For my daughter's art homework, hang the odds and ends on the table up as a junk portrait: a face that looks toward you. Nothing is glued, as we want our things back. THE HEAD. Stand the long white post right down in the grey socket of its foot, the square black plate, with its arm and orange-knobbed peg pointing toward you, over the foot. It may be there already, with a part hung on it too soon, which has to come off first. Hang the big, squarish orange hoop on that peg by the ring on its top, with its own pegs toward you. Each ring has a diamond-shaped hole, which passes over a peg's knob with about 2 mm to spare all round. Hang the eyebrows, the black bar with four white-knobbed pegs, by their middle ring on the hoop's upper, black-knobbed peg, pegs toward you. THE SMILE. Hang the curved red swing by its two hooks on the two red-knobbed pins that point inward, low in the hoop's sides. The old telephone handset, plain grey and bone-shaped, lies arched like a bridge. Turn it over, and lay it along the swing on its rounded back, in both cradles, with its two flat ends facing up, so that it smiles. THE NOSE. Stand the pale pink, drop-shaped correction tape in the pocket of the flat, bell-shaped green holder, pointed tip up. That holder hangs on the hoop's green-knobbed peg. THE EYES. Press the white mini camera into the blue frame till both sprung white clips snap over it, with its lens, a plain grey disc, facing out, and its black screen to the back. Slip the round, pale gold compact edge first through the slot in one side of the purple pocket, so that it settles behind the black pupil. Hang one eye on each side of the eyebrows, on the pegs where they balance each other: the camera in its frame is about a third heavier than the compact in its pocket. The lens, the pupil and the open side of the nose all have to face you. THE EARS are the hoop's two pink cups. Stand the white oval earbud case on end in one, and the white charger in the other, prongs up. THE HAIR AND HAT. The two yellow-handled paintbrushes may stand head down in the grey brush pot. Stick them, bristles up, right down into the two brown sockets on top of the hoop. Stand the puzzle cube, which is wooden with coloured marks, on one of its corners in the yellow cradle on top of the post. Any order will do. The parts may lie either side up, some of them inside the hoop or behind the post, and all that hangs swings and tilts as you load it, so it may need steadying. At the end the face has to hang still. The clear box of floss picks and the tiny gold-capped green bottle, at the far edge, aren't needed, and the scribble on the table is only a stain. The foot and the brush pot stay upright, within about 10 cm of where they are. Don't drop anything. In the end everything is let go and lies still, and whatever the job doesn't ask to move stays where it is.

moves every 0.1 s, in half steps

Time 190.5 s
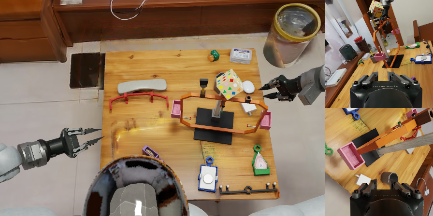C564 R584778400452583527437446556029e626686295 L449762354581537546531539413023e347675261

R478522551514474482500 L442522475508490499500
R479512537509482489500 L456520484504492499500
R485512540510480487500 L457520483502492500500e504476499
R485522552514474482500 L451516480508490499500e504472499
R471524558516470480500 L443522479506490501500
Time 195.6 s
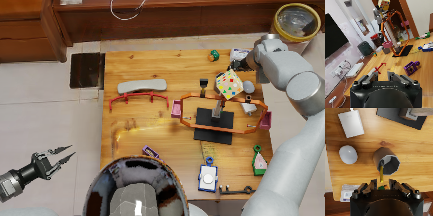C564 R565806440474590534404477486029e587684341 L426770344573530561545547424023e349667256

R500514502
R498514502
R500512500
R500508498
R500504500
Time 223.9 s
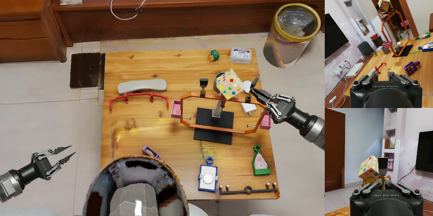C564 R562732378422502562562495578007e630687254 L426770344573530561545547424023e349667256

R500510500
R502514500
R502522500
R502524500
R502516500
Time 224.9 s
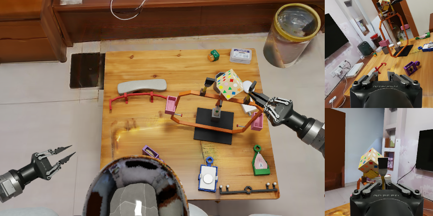C564 R563738379422502562562495578007e631686258 L426770344573530561545547424023e349667256

R502514498
R502508500
R500504500
hold
R500504498
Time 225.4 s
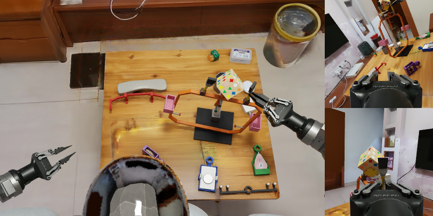C564 R563739379422502563562495578007e631686258 L426770344573530561545547424023e349667256

R500504498
R500504498
R500504498
R500504498
hold
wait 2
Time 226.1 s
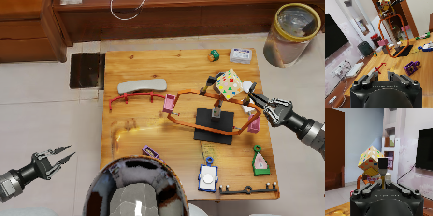C564 R563739379422502563562495578007e631686258 L426770344573530561545547424023e349667256

hold
R500488500
R498476498
R498464498
R498462498
R498464498
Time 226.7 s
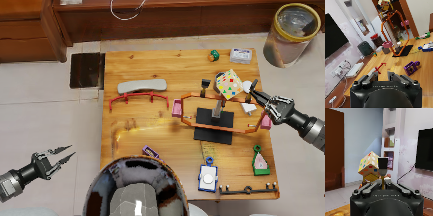C564 R563734378422503563563496578007e630686255 L426770344573530561545547424023e349667256

R498466498
R498478500
R498488500
R498494500
R500496500
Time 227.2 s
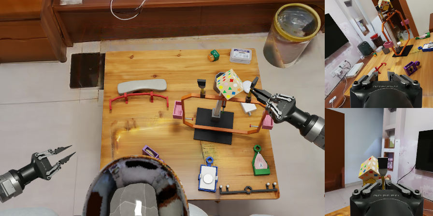C564 R562731378422503563562496578007e630687253 L426770344573530561545547424023e349667256

R500496500
R500496500
R500494500
R500494500
R500496500
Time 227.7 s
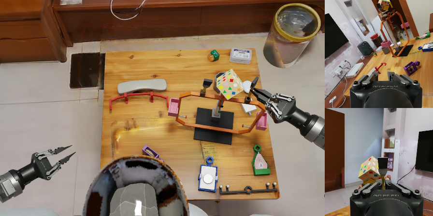C564 R562731378422502563562496578007e630687253 L426770344573530561545547424023e349667256

hold
hold
hold
hold
hold
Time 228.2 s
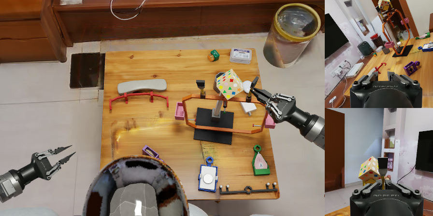C564 R562731378422502563562496578007e630687253 L426770344573530561545547424023e349667256

hold
hold
hold
hold
hold
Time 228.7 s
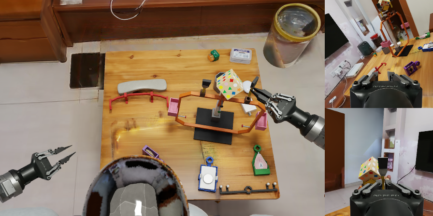C564 R562731378422502563562496578007e630687253 L426770344573530561545547424023e349667256

hold
hold
hold
hold
hold
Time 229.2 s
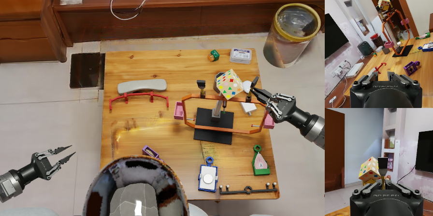C564 R562731378422502563562496578007e630687253 L426770344573530561545547424023e349667256

hold
hold
hold
hold
hold
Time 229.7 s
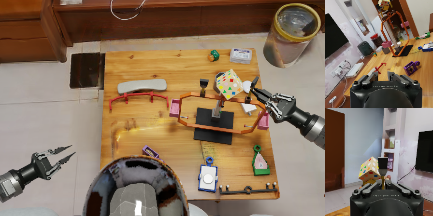C564 R562731378422502563562496578007e630687253 L426770344573530561545547424023e349667256

R503510504498500498493
R507518509496500497493
R507514507
R503508504
R502514502
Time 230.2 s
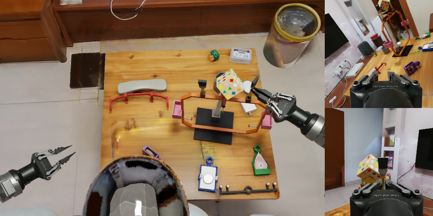C564 R563732379422504563562496578007e630687254 L426770344573530561545547424023e349667256

R502522502
R502526500
R502518500
R502514502
R502514502
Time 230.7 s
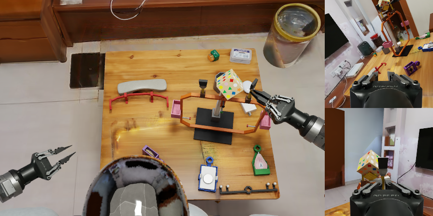C564 R563736379422504562562496578007e631686256 L426770344573530561545547424023e349667256

R502516502
R502518502
R502518502
R502514502
R502508502
